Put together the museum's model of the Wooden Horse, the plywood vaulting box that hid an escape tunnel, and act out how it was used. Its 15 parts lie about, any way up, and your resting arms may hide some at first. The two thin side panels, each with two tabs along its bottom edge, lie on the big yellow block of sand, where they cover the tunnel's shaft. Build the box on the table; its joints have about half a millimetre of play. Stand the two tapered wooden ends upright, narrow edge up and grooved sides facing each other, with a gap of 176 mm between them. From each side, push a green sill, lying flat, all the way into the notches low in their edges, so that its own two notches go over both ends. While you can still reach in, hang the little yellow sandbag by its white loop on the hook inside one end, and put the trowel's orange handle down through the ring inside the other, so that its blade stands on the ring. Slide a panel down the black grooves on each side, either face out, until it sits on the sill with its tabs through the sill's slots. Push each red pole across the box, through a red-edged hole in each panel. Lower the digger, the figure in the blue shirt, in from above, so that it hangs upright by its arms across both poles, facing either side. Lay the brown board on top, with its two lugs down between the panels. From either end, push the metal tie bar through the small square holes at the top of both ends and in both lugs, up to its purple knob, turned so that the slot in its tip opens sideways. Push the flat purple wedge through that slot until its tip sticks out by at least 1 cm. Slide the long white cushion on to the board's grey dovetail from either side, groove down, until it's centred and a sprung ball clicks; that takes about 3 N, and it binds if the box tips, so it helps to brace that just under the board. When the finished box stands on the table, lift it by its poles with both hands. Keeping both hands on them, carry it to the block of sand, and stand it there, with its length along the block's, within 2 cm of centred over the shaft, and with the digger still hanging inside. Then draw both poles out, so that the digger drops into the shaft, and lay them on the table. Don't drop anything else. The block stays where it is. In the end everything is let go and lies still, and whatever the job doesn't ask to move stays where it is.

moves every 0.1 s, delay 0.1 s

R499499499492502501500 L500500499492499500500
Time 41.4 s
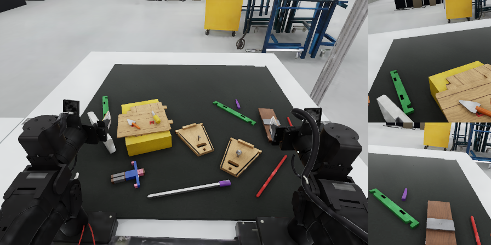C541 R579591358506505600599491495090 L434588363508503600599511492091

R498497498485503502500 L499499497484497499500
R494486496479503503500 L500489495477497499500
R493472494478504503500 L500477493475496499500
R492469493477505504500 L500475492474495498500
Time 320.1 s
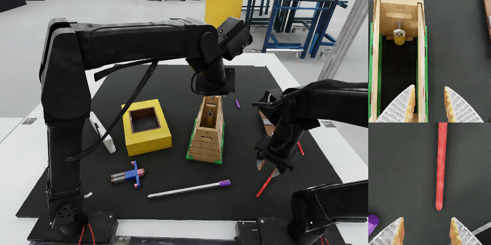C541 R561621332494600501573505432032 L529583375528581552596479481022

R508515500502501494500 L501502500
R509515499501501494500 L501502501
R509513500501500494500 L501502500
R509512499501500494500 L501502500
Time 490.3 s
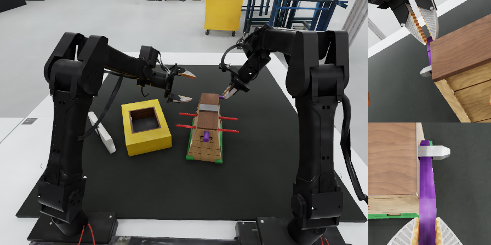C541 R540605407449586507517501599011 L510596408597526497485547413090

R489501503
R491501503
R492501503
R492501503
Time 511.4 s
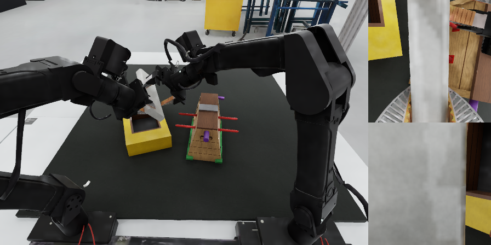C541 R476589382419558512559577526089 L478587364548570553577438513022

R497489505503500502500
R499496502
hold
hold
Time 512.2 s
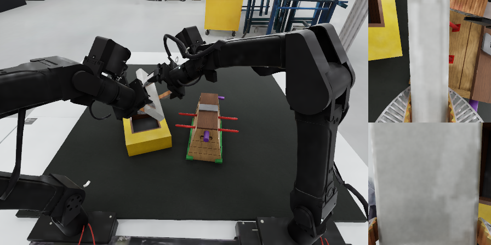C541 R475586384418556513557577528068 L478587364548570553577438513022

R500500501500500500460
R500499500500500500460
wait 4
L500502498499501500537
L500503497498501500537
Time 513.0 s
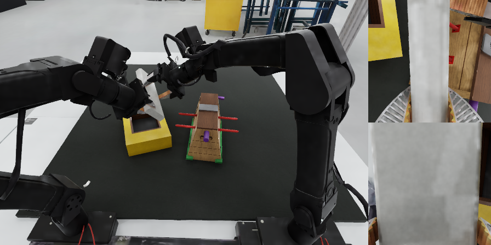C541 R475586384418556513557577528068 L478587364547570553577438513025

L495499493497500500530
R500496500 L490496488496500501500
R499493500 L485491482496500501500
R499493500 L481488476496500501500
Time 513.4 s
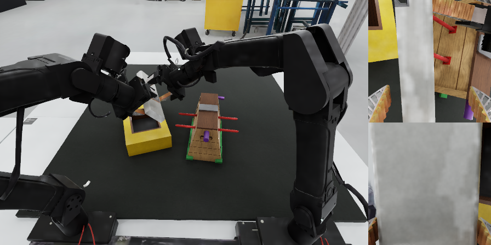C541 R475587384419558513559576527068 L478584364548569554577438511058

R499493500 L480487474495500501500
R499493500 L480488474494500501500
R500495499501500501490 L484495478494500501500
R501498498500500500490 L487500481494500501500
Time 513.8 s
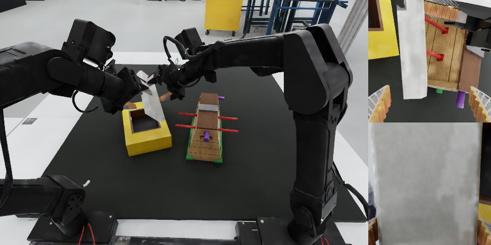C541 R475587384419558513559576527068 L473576360548567557577437510058

R517497495499502495490 L491506485494501501532
R531496493499504490490 L494508489494501501532
R539495491498506488490 L496508491494500500517
R548487490500507487490 L497507491495500500500
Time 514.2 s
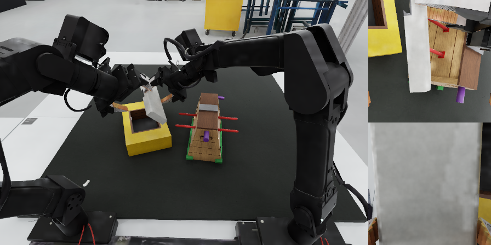C541 R477589382423562512563574524068 L471575358548568556577437510089

R554482490502507487490 L497507491495500500500
R557484487501507485490 L497507491495500500500
R548491487500505486490 L497507491495500500500
R548496485499505485490 L497506493495500500500
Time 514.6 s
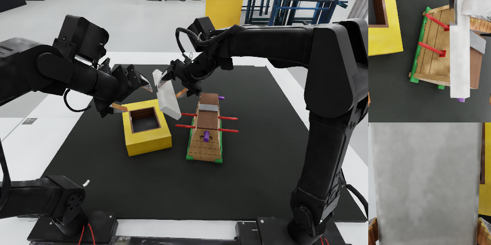C541 R490583381430569518572567519068 L471575357548568555577438511089

R550496485499505484490 L498505495497500499500
R555491485500506484490 L498504497
R548488487501505487490 L499502498
R548486487501505486490 L499503499
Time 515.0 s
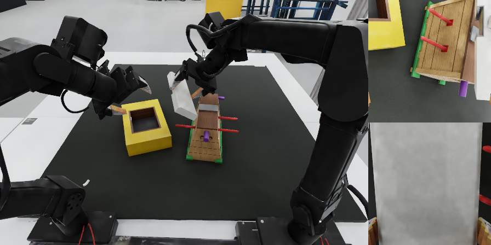C541 R502582379441578520580558514068 L471575356548569554577437512089

R549486486501505485490 L500505500
R555487485500506484490 L500505501
R549489485500505486490 L500505500
R550488485500506486490 L500505500
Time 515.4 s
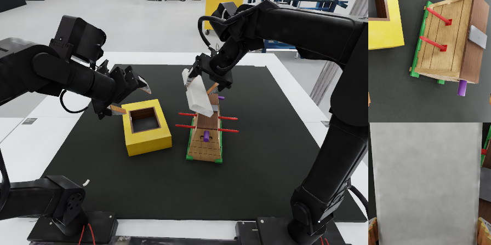C541 R514579377451584524587549509068 L471575356549569554577437511089

R551488484500506485490 L500505500
R555488483500506483490 L500503501
R548489485500505485490
R550492487500506484490
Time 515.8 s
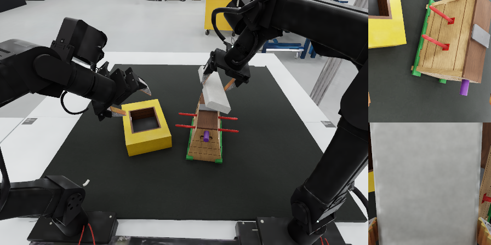C541 R526575376462588527592539504068 L471576355548570553577437512089

R553496490501507483490
R551498492501507483490
R544510499501508484490
R536522505501508484490
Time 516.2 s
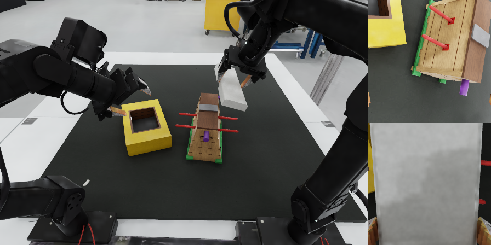C541 R537573376474591531596528497068 L471576355548570553577437512089

R531529507501507485490
R527540509500507485490
R523544511499507486490
R519544512499506487490
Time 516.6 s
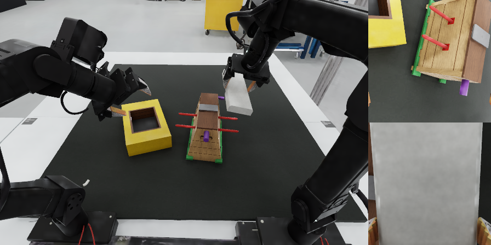C541 R542580379485593533598519493068 L471576355548570553577437512090

R516537510499505489490
R511536506496505490490
R508534502495505491490
R507534498494505491490
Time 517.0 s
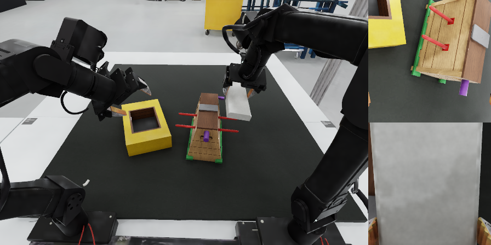C541 R544588383491593534599513490068 L471576355548570553577437512090

R506531494494504491490
R503526491493503492490
R502522491494503493490
R502521490493502493490
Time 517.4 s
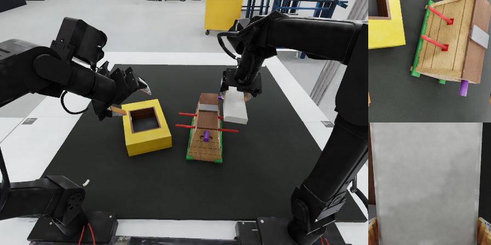C541 R543592383494594533599510488068 L471576356548569553577437512090

R502520490493502493490
R503518490494502493490
R503517490494502493490
R503515490495502493490
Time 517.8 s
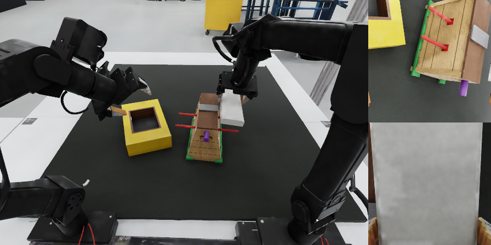C541 R540594383494595531599510488068 L471576356548569553577437512090

R505515491495502493490
R507514492495502493490
R509513493495502493490
R510512493495502493490
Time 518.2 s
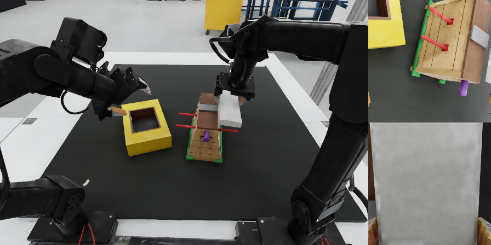C541 R539595382495595530599509488068 L471576356548569553577437512090

R510511493496502493490
R510510493496502493490
R509509492496501494490
R507509492496501496490
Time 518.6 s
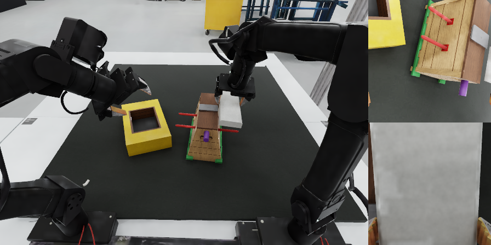C541 R540596382497596529599507487068 L471576356548569553577437512090

R505507493497500497490
R503506494497500498490
R502506495
R501505496
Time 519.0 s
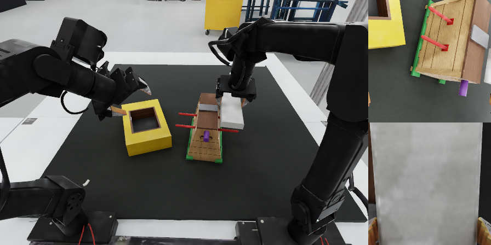C541 R541596381500596528599504486068 L471576356548569553577437512090

R501503497
R500502498
hold
hold
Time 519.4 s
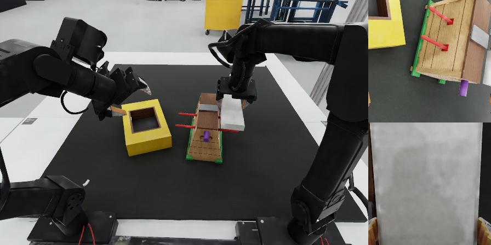C541 R541598381501596527599503486068 L471576356548569553577437512090

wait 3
R498499499500501500490
R497499498
R497499498499501499490
R498499499
R499499500
